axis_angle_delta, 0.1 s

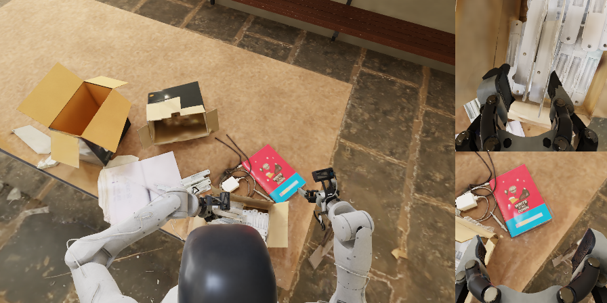R 458 -350 254, 78 20 -60, 24 -97 -1, 121. L 397 13 120, 15 -59 -79, -99 -3 -16, 48. Camera 70 -4 1225, 48 -1 -88, 0 -100 2

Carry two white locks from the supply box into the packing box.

left position: -1.0 -6.0 -0.4; rotation: -0.32 -0.16 -0.94 0.6; gripper: 0.6
